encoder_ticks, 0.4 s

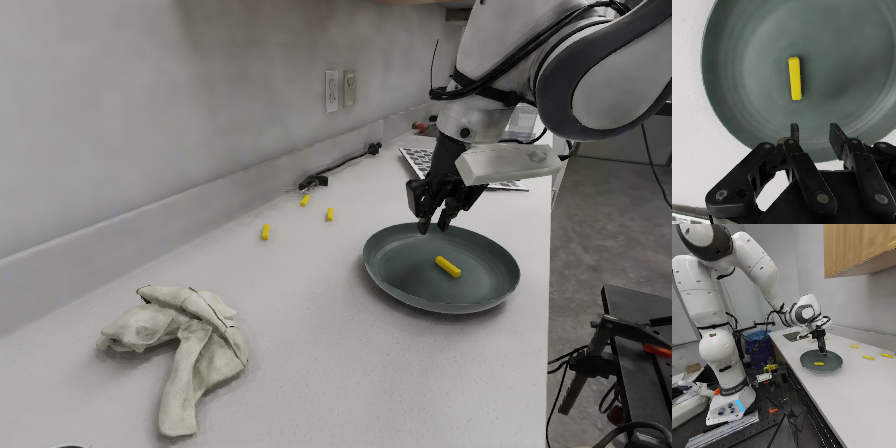R joints 14 1 -17 -144 -19 155 55, 508 -30 77, 19 -14 -97, 66 75 2, 38. Camera 399 485 335, 45 -77 -45, -86 -51 0
2210,2056,1857,404,1837,3817,2676,38

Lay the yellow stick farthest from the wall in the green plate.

2147,2324,1882,795,2047,3638,2598,38
